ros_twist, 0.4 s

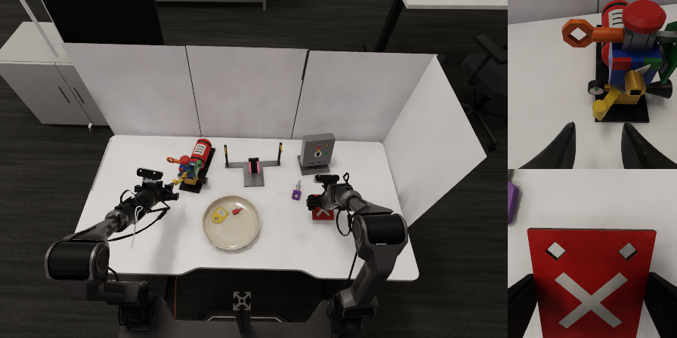R 351 -275 55, 30 1 -95, 5 -100 0, 78. L 358 281 137, 76 -12 -64, -16 -99 0, 31. Camera -153 -35 1028, 55 2 -83, 5 -100 1

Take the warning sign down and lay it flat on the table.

right_twist: {linear: {x: -0.074, y: -0.002, z: -0.056}, angular: {x: 0.00, y: 0.45, z: 0.00}}
right_gripper: {position: 0.072}
left_twist: {linear: {x: 0.000, y: 0.000, z: 0.000}, angular: {x: 0.00, y: 0.00, z: 0.00}}
left_gripper: {position: 0.032}
